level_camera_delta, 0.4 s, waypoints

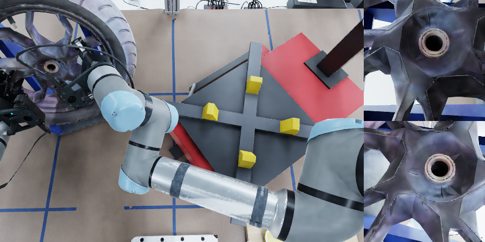R -262 542 403, -51 37 78, -28 -92 26, 32. L -445 563 328, -14 31 94, 17 94 -29, 32. Camera 794, 1 94 33, 100 -1 0

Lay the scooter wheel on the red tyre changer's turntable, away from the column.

R498495503499501501484 L501501503499502500485
